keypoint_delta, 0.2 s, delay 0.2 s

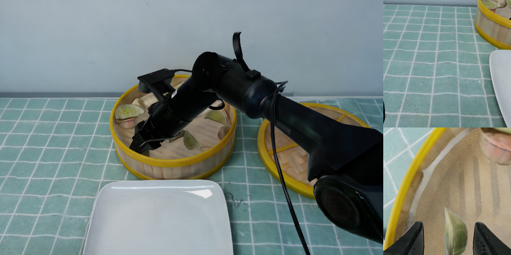R -101 460 405, -62 78 5, 51 35 79, 36. L -260 380 133, 1 40 92, 100 -1 -1, 99. Camera 516, -1 72 70, 100 2 0

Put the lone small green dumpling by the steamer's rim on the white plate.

R500509502507507510498498493
